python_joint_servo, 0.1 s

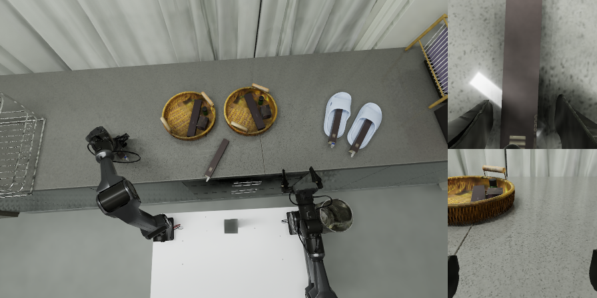R joints 1 -2 3 5 11 -1, 180 -277 82, 99 5 -13, 5 -100 -1, 100. L joints 26 100 -72 6 47 -22, 344 482 25, 26 22 -94, 65 -76 0, 46. Camera -43 -8 1017, 33 2 -94, -5 -100 -3
right.servo_j([0.014, -0.035, 0.055, 0.088, 0.184, -0.020])
right.gripper.move(0.100)
left.servo_j([0.456, 1.751, -1.250, 0.100, 0.821, -0.377])
left.gripper.move(0.046)

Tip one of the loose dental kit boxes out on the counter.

left.servo_j([0.458, 1.759, -1.234, 0.099, 0.802, -0.378])
